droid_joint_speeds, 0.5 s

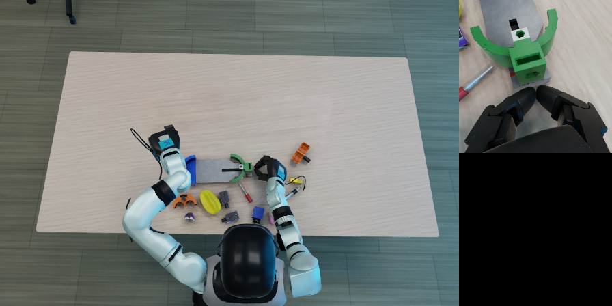R joints -41 -3 9 42 -29 23 -12, 362 -52 30, 16 69 -71, 97 -23 0, 0, tips -9 80 121, -7 87 120, -47 42 56. L joints -110 72 -94 -10 -14 71 -17, 351 232 256, -1 0 -100, 98 19 -1, 94, tips 19 25 124, 20 136 130, 46 40 54. Camera 59 57 1200, 30 0 -95, 3 -100 1

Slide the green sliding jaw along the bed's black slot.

[0.00, 0.02, 0.01, -0.02, -0.01, 0.03, -0.01, 1.00, 0.000, 0.000, 0.000, 0.000, 0.000, 0.000, 0.000, 0.000, 0.000, 0.00, 0.00, 0.00, 0.00, 0.00, 0.00, 0.00, 0.00, 0.000, 0.000, 0.000, 0.000, 0.000, 0.000, 0.000, 0.000, 0.000]
